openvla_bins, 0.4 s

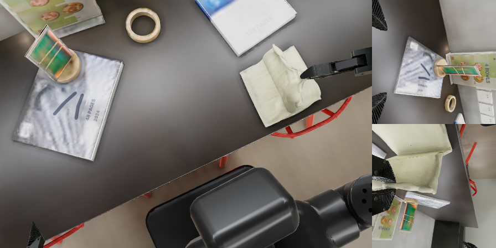R 303 -125 1024, -90 17 40, -40 1 -92, 9. L -390 210 911, -2 -71 70, 100 -3 0, 95. Camera 1159, 0 -16 -99

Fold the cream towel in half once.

161 123 174 126 125 129 0 128 128 128 128 128 128 255
